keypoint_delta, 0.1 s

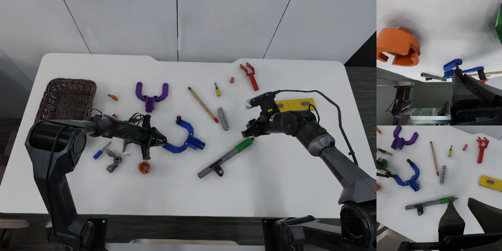R 242 729 336, -18 91 38, 90 0 43, 39. L -75 853 319, 71 71 4, -5 0 100, 17. Camera 903, 2 91 41, 100 -3 0

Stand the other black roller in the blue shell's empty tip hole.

R500500500496500498504500502 L499503499501502484499502517
